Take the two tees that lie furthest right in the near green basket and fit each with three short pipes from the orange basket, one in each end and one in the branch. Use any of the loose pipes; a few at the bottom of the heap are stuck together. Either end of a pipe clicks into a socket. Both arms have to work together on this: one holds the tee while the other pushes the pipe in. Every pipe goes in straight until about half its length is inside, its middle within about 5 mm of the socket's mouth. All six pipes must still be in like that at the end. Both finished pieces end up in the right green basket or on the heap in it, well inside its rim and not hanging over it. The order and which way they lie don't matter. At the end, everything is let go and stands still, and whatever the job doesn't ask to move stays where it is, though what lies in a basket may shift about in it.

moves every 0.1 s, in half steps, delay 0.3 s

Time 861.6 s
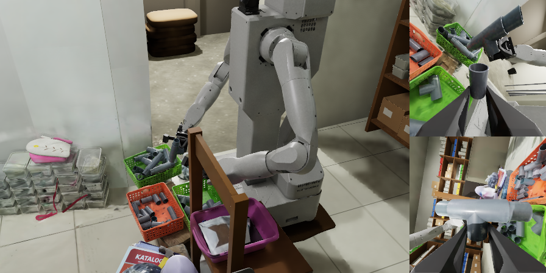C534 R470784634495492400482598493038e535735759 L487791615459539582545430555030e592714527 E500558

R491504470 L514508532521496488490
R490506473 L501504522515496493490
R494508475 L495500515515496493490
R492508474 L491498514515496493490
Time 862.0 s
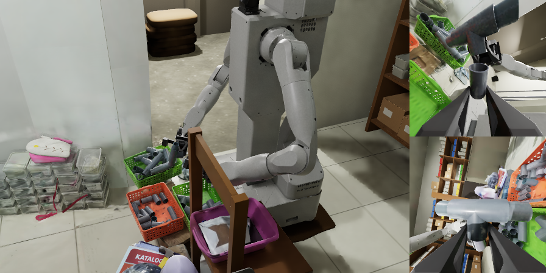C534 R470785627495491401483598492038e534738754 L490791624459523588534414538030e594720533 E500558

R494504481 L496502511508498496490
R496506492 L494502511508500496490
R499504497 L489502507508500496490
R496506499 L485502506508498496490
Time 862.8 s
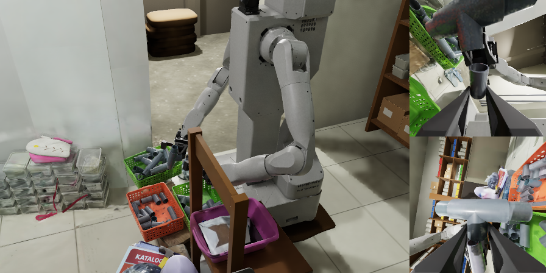C534 R469786623495491401483598492038e533740750 L489791628458514589527408527030e593724538 E500558

R498504499 L492500499
hold
R500504500
R500504500
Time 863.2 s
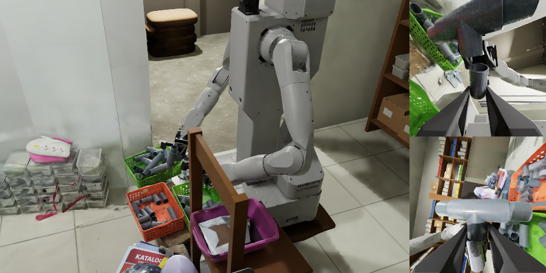C534 R468786623495492400482598493038e533740750 L486790627457514589527408527029e592724538 E500558

R500504500
R500504500
R500504500
R500504500
R500504500
R500504500
R500504500
R500504500
R500504500 L493504502499502497490
R500504500 L487506502
R500504500 L477504500501502498490
R500504500 L474504502501504498490
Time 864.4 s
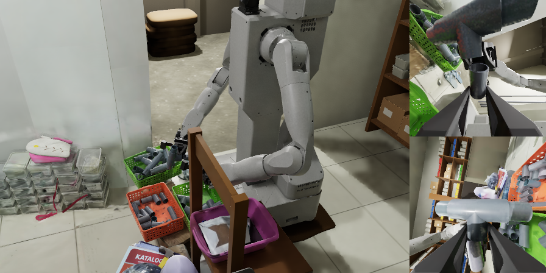C534 R468786623495492400482598493038e533740750 L486790628457514589527407527029e592725538 E500558

R500504500 L476504502
R500504500 L478504503
R502504501 L480510508
R504506501 L483516511
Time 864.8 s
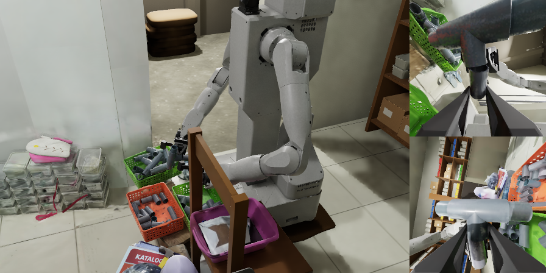C534 R468786623495492400482598493038e533740750 L482790628460515590525407526029e588726539 E500558

R504506501 L485514512498500499490
L488512511499502497490
L490504503498508493490
R506498496 L491498495499512489490
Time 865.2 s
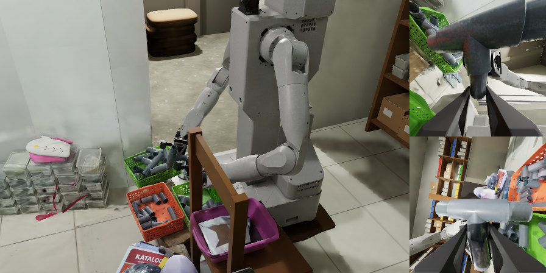C534 R468787623494492400482598493038e533740750 L479791629461514591525406525029e585727541 E500558

R506498496 L493492489499516485490
R504498495 L493488485500518483490
R504500495 L485488482498516487490
R503502497 L477488481498514489490
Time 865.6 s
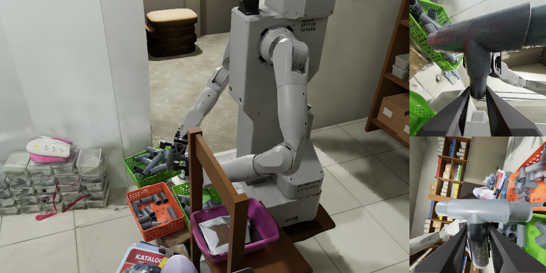C534 R467787623494493400482598494038e532739750 L479791629468516593520405524029e582727541 E500558

R500506500 L469494485498508495490
R499508502 L463496490
R497506503 L472500495
R501508503 L479502495
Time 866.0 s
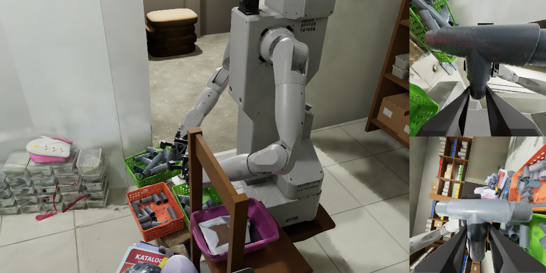C534 R468786622495491401482598492038e533740750 L478788626481519596512403521029e576724539 E500558

R501506503 L479502495e475492493
R502506501 L480502495e474490489
R504504501 L479498493
R505502498 L484500490
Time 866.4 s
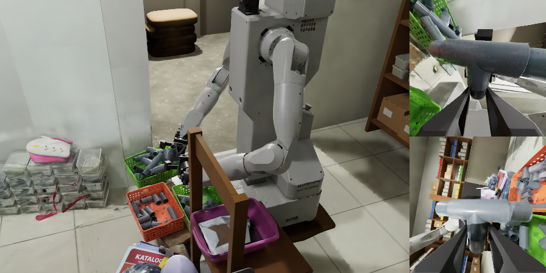C534 R467786622494491401482598493038e532740750 L474788626482519597512403521029e572724539 E500558

R507504498 L488502492
R507504498 L488502492
R505504498 L494504494
R505504498 L500504494
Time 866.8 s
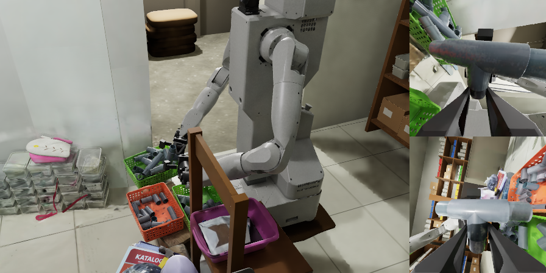C534 R466786623494492401482598493038e532739750 L474788626483519597512403521029e570723538 E500558

R505504498 L505506498
R505504498 L510506501
R504506499 L508506501e497496490
R502506501 L506506500e494496492
R497504501 L499504497
R494502500 L496504499
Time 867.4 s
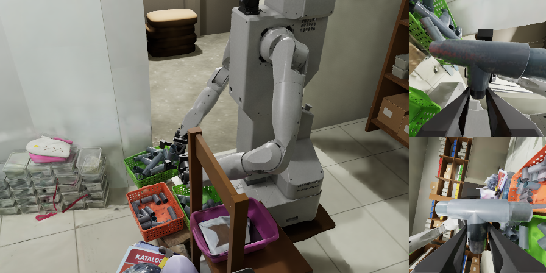C534 R467786623495492400482598493038e532739750 L474788626481519596513403522029e571722537 E500558

R493502502 L498504499
R493502502 L498504499
R496502501 L498504499
R496504501 L498504499
R496504501 L498504499
R497504501 L500504500
R497504501 L500506500
R497504501 L500506500
R499504502 L500506500
R499504502 L500504500
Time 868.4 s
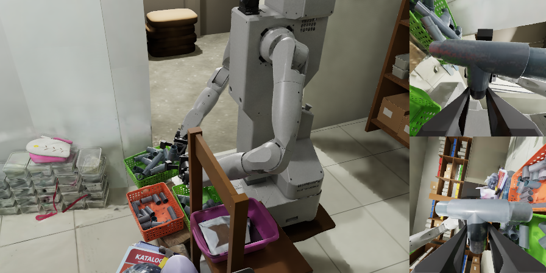C534 R468786622495492400482598493038e532740750 L475788626481520596513403522029e570721536 E500558

R499504502 L500506500501500498521
R500504500 L500506500501500498521
R499506502 L502504501501500498519
R497510501 L503500503
R497510501 L503500503
R497510501
R497510501
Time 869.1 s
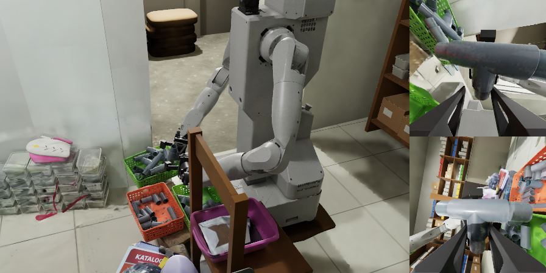C534 R468785622495491401482598492038e532740750 L474789625481521596512404523048e570721536 E500558

R497508501 L509502492
R500506500 L513502486
L524504474
R495502502 L532508462497498497500
R489504509506502500490 L540514459496490492500
R482508517513502500490 L545518462498484489500
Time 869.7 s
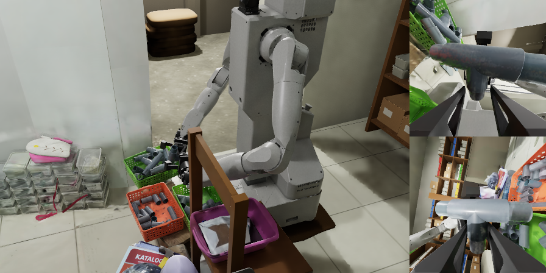C534 R468786622495492400482598493038e532740750 L474787625481519596513403521048e571721536 E500558

R476510528520504498490 L549524475499478485494
R463512540525504500490 L548528485500474481494
R453514550532504500490 L547528493501470479495
R453516551536504500490 L545528499500468477500
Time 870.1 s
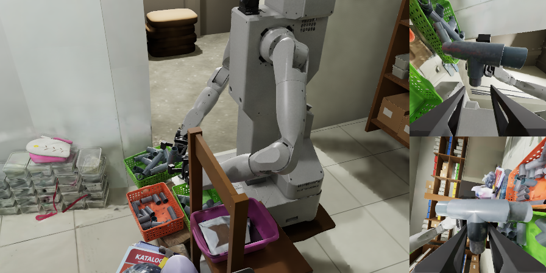C534 R468788623495498400483599499038e532739751 L478786617472520594507403523048e579718531 E500558

R450514553538506500490 L542528500500466477500
R450512553536506500490 L542528500501466479500
R453512551536504500490e490488524 L542528500501468479500
R451512551536504500490e488490517 L544528500500468477500
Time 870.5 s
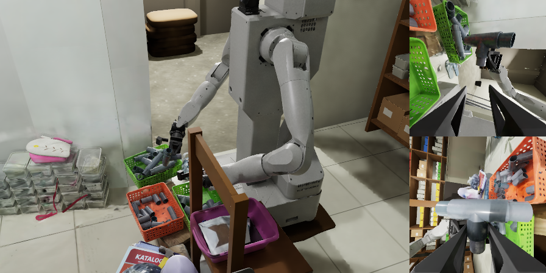C534 R460792632492522403484596523038e530735758 L483789616455525586488403522042e590717530 E500558

R450510548536506500490 L540526499500468477500
R455512546537504498490 L540524499501468479500
R450512546536504500490 L540526499501468479500e564512522
R446510547535506502490 L542526502501468477500e570516530
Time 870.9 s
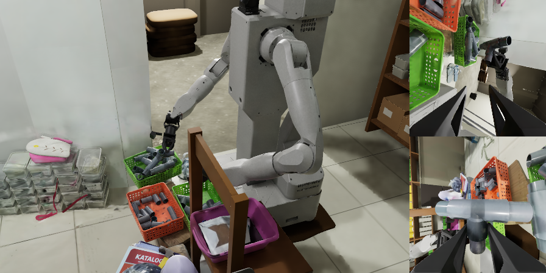C534 R450795643489548413486586549038e527732763 L488793615439533572470406517042e601716530 E500558

R443506548537506502490 L537530502502464475500e567522538
R444506546538504500490 L538534507503462473500e563526543
R445506544536504500490 L521536513503466472500
R443506544535506502490 L502536511503470472500
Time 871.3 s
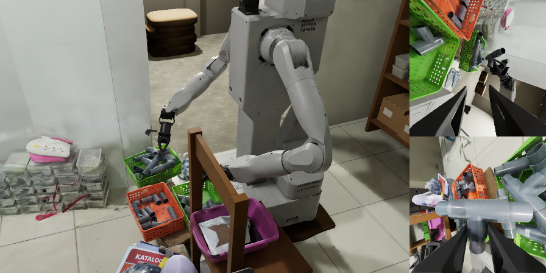C534 R443800652487570430489569571038e523730764 L491795611429541557456411509042e610716532 E500558

R447512543534504501490e452488492 L466532495503472473500e513554568
R452516541532504500490e448486491 L441526482502472475500e506566582
R459514533525504500490 L439536487503470473500e494572591
R461514529521504501490 L452548505506474470500
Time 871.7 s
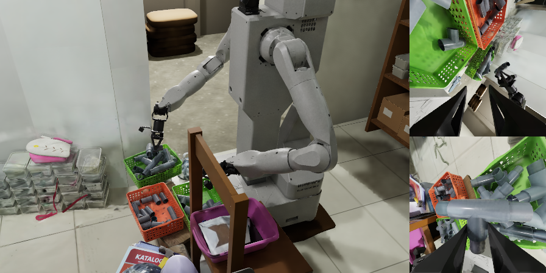C534 R433802662485586452492548587038e516728762 L493802610427556540438422496042e616721540 E500558

R472506514510502501490 L472534514506484481500
R485510507506502500490e475490500 L459524496501484484500e481548574
R493516502504500499490e476488502 L445528477499478478500e470556587
R490510503 L453526484500480481500e475550586
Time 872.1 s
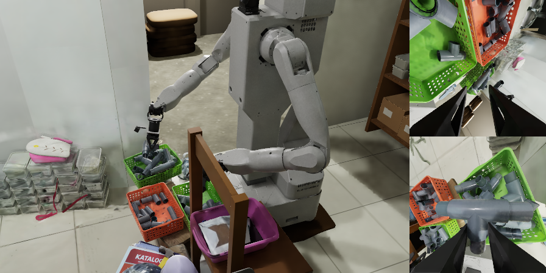C534 R427805669485593467494532594038e510726760 L481807607431567527428433482042e614732554 E500558

R481496506 L452532509505480479500e459550589
R482494504 L447538505504478476500
R488498504e482488509 L457526502503484484500
R492500504e482486511 L446516490501484485500e445532574
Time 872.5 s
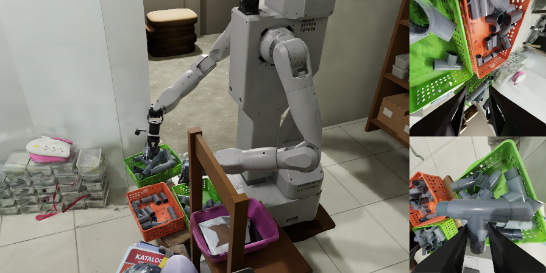C534 R428808668487594469492530595038e507725760 L472810600437576518423442473042e608739566 E500558

R485494506 L443524476499478478500e433534589
R487498506 L454530486500480481500e442530590
L445532513505480479500e418526584
R506508500 L437530506504478476500
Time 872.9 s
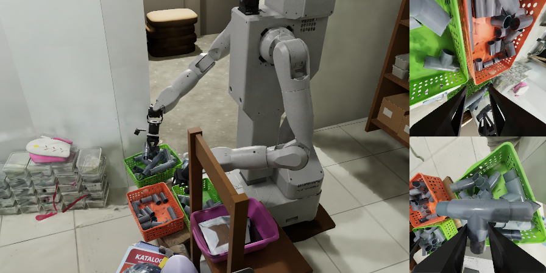C534 R427808669487594470493530595038e505723760 L464814598445583511420452463042e598745577 E500558

R503504499e485490507 L446518498501484484500
R501504498e485488507 L442514484499484485500e418504535
R496500501 L445526475499480478500e407498538
R494498500 L460530488500484481500
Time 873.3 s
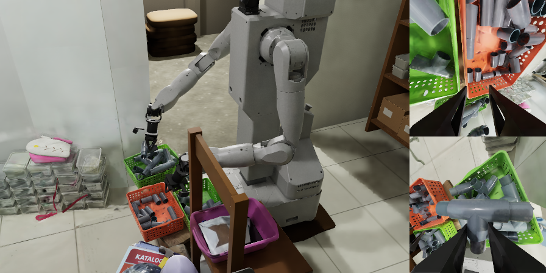C534 R426807670486594470494529595038e504723761 L455821597458591507420467450042e584748590 E500558

R501504498 L452516509502490488500
R504508499 L458520500499490489500
R502506501 L469534492499488485500
R502504501e487492506 L479516495498494493500
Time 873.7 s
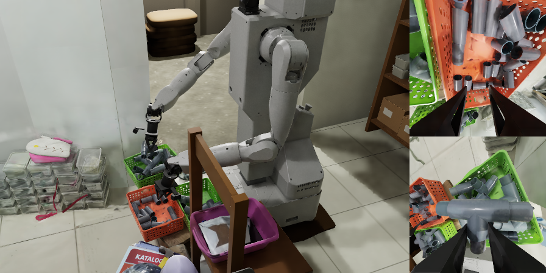C534 R425807670486594470494529595038e503721762 L446824591469595501424476440042e569747595 E500558

R502506501e487492506 L482512498499496496500
L486518497499496496500
R494500500 L490526499500496494500
R501504498 L487518500499498496500
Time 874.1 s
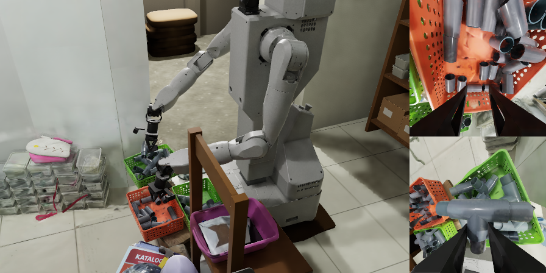C534 R426808670486594470494529595038e502720762 L441827590475597500426481435042e558745597 E500558

R504508499 L489512501
R503506499 L493512502
R500504500 L495516502499500497500
R500504500 L497520501
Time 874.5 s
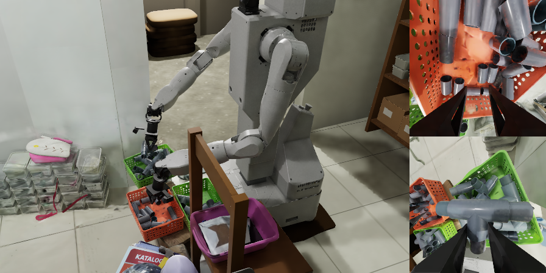C534 R425807670486594470494529595037e501720762 L439831589478598499427483433042e554744598 E500558

R499504502 L497516503
R502506501e492496504 L497508503
R502506501e492496504 L499506504
L501506504
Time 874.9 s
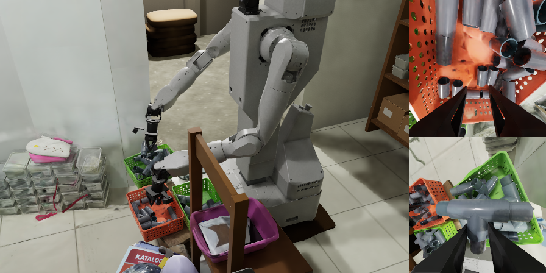C534 R425807670485594470494530595037e501719762 L438833589480598498428484433042e551743598 E500558

R496502501 L501504504
R500504500 L501504504
R504506499 L501506504
R503506499 L501506504
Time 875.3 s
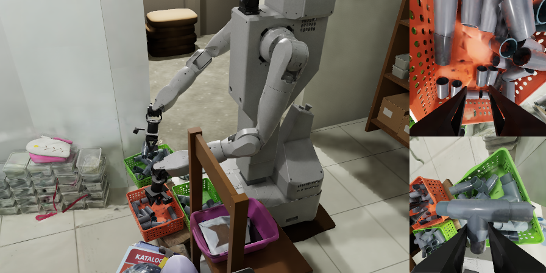C534 R426807670486594470494529595037e500719763 L438833589480598498428484432042e550743599 E500558

L501504503
L501504503
L500506500
R502504501 L501506498
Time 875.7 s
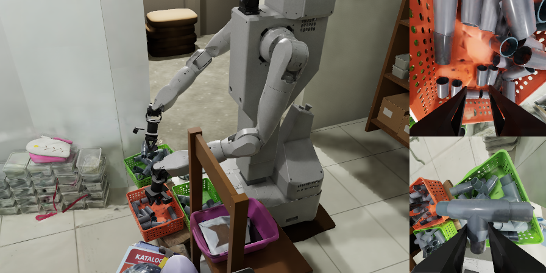C534 R425807670486594470494530595037e500719763 L438833589480598498428484433042e550743599 E500558

R502504501
R499504502
R500504500
R500504500
R500504500
R500504500
R500504500
R500504500 L493510496500498500460
R500504500 L488514492500498500460
R500504500 L479522488500498500472
R500504500 L468522487502500501492
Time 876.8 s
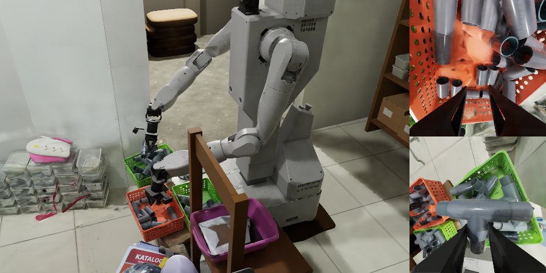C534 R425807670485594470494530595037e500718763 L438834589480598498428484433035e550742599 E500558

R500504500 L465524486
R500504500 L465524486
R500504500 L472524490502498501500e442474516
R500504500 L479524495e447476518
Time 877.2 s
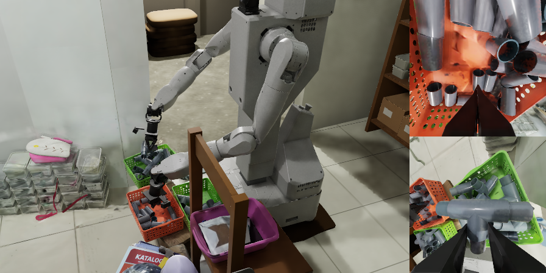C534 R425807670485594470494530595037e500718763 L435838586480598498428484433000e544740599 E500558

R500504500 L487522506
R500504500 L494522513
R500504500 L496518507
R500504500 L496516501
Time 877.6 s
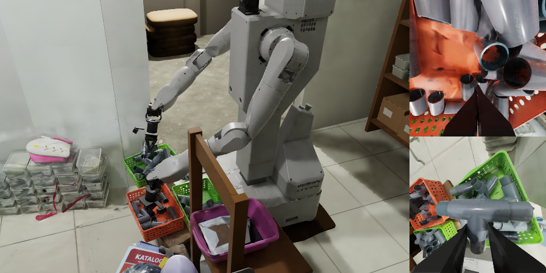C534 R425807670485594470494530595037e500718763 L431843582480598498429484431000e534735601 E500558

R500504500 L497508501
R500504500 L500502506
R500504500 L507502511
R500504500 L514504515
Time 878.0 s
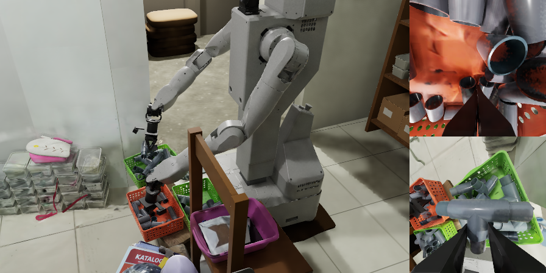C534 R425807670485594470494530595037e500718763 L430846583480598498428484432000e531733601 E500558

R500504500 L522510516
R500504500 L525512515
R500504500 L521510512
R500504500 L518510510
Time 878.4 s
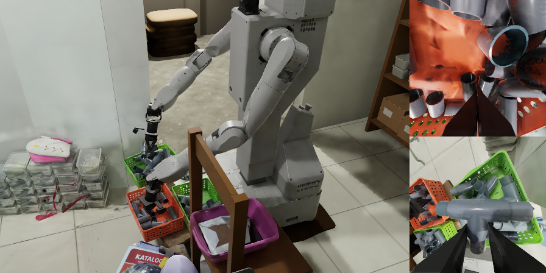C534 R425807670485594470494530595037e500718763 L430845585478598499429484432000e532734602 E500558

R500504500 L513504506
R500504500 L512498502
R500504500 L512490502499500496540
R500504500 L513486498499500497540
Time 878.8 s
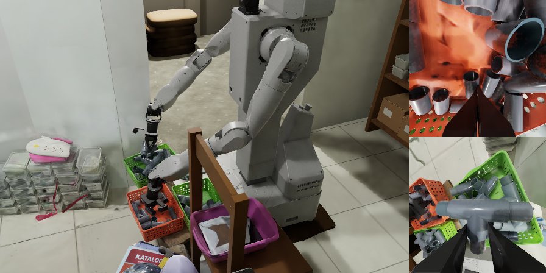C534 R425807670485594470494530595037e500718763 L431844588478598499429483432000e536736603 E500558

R500504500 L515482493498498499534
R500504500 L522482491498498499513
R500504500 L528492493
R500504500 L529498495
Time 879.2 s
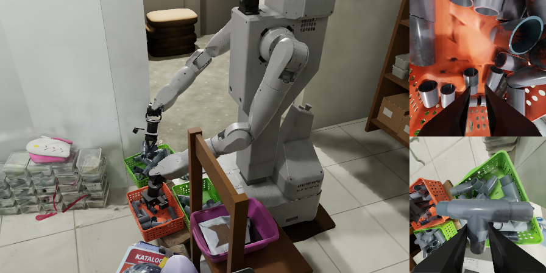C534 R425807670485594470494530595037e500718763 L433841590479598500428485432033e540738604 E500558

R500504500 L519502494
R500504500 L513506494
R500504500 L504506495
R500504500 L504506495
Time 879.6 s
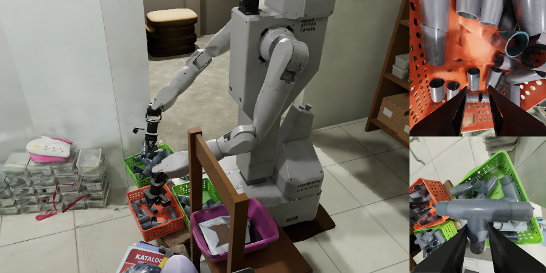C534 R425807670485594470494530595037e500718763 L436837590479598500429485432040e546741603 E500558

R502504501 L502504494
R500504500 L502504494
R500504500 L501504496
R500504500 L501504498
R500504500 L503504499
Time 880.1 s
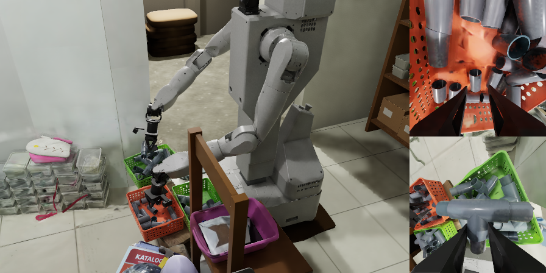C534 R425807670485594470494530595037e500718763 L437838589480598500429485432040e547741603 E500558

R500504500 L500504500
R500504500 L501506498
R500504500
R500504500
R500504500
R500504500
R500504500
R500504500
R500504500
R498512499 L501510503501500498500
R496518499 L502514505499500496500
R495526496 L502520507500500494500
R492532497503500499490 L500522506
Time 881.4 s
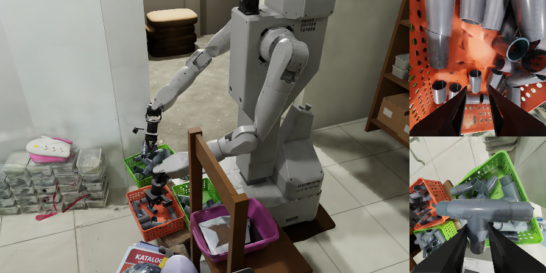C534 R425807670486594470494530595037e500719763 L438838589480598499429485432040e547741603 E500558

R494534492 L496524505501500498500
R493530489 L493524508
R496524492 L491522508
R497522497 L489520507
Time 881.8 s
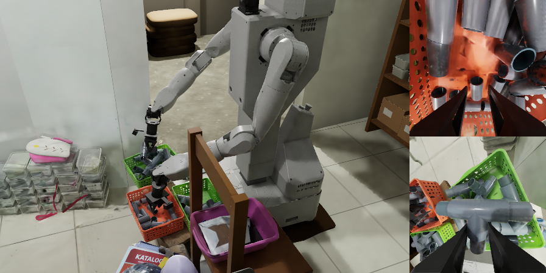C534 R424811670486595471495529596037e500720761 L439842587484599498428487431040e544740603 E500558

R499518496 L491520508
R500514494 L493520508
R500508494500498500517 L492516510
R499506497500498500517 L493512508
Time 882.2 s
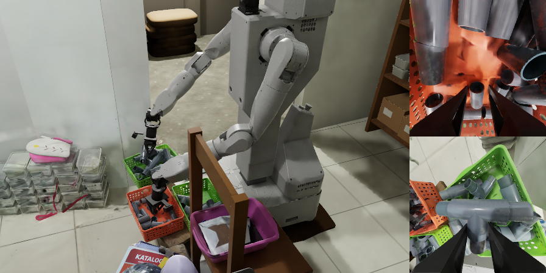C534 R423816670486595471495528596037e500721758 L439846587484599498428487432040e541738603 E500558

R498494499500498500516 L491506508502500501460
R499486502 L493502508502500501460
R504474508497500503500 L493502508502500501471
R506464515494502506500 L495502509502500501471
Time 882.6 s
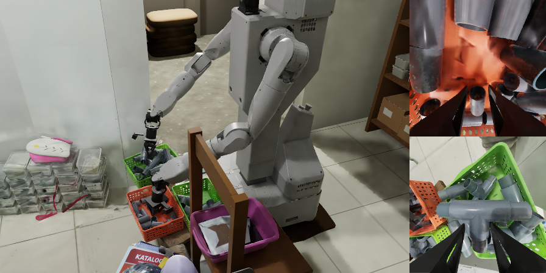C534 R423817670486595471494528596051e499721758 L439849587485599498428487432035e538737603 E500558

R512452515492504510500 L495502509502500501471
R526450511493504508500 L495502509
R547458486496504507494 L496494505
R554466472498506506494 L499486504
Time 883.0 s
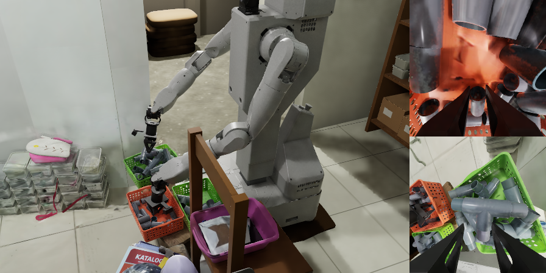C534 R423809669483593468493531595052e500719762 L438849587485599498428487432029e537737603 E500558

R544482471 L500490500
R547496461499504497500 L507488498
R550504458505506498500 L511480498
R559504446505506498500 L515476494
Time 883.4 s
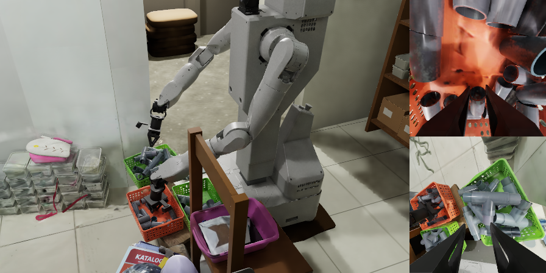C534 R429799667476591466494534594047e503717768 L436846589483599500428488432029e538737604 E500558

R563508433501504498500 L517468489496502501490
R564520435501504496500 L519458488495502502490
R564526442504506495500 L523456489495504502490
R545520461 L523476489
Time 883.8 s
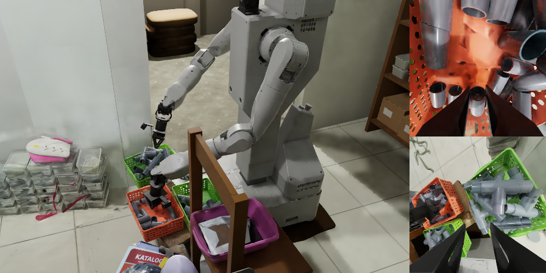C534 R437797660475592470499531595047e505720765 L437841591484599500428488432029e543740604 E500558

R541518459503504499500e496516475 L525470488497502503490
R547522457504504499500e493518470 L527456490496504505490e559522463
R551522450507504498500 L532444488494506506490e566522455
R533510454 L527466482495504502490
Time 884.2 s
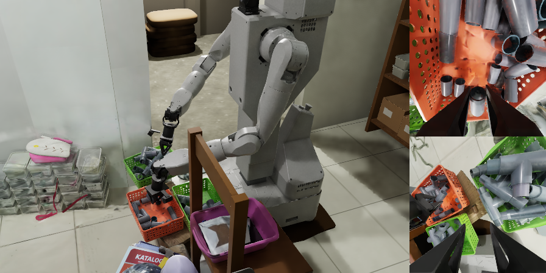C534 R448800649476593472503529596047e508726758 L439831590481598499427485434029e552743601 E500558

R536512449501504498500 L529466476494504504490
R544520452504506499500e452492467 L535460484494506506490
R552524448507506498500 L541448485492508510490
R527510458504506501500e418468468 L536472481494506506490
